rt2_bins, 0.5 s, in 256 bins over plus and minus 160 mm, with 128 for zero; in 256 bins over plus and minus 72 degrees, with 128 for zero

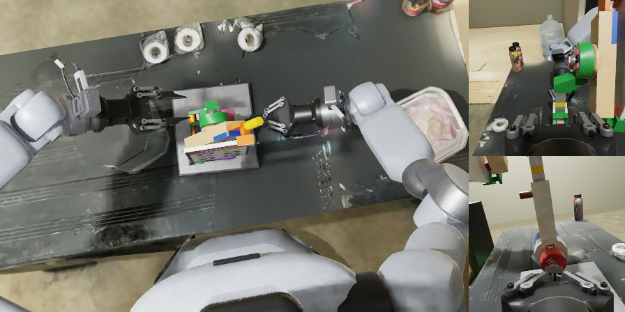R 412 -70 125, 10 96 -26, 98 -14 -11, 0. L 424 49 310, 3 -86 -51, -100 -2 -3, 42. Camera 118 1 1500, 16 -3 -99, -18 -98 0

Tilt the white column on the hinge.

0 128 128 128 128 128 128 255 122 120 101 127 128 124 136
